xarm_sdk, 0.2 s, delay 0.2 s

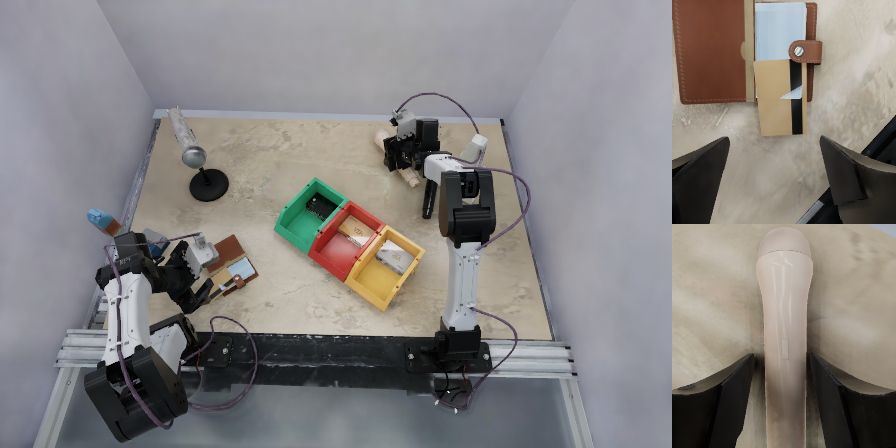R 588 -208 19, 69 41 -59, 50 -87 -2, 55. L 148 299 53, 39 -46 -80, -78 -62 -2, 86. Camera -164 -41 950, 48 1 -88, 2 -100 1
right.set_servo_cartesian([587.6, -208.1, 19.1, -178.5, -53.6, 28.6])
right.set_gripper_position(546)
left.set_servo_cartesian([148.4, 298.7, 52.5, -178.5, -37.0, -52.3])
left.set_gripper_position(849)

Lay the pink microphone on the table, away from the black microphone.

right.set_servo_cartesian([588.7, -207.1, 22.9, -179.1, -54.0, 29.5])
right.set_gripper_position(313)
left.set_servo_cartesian([151.1, 284.7, 32.7, -180.1, -39.5, -49.4])
left.set_gripper_position(850)
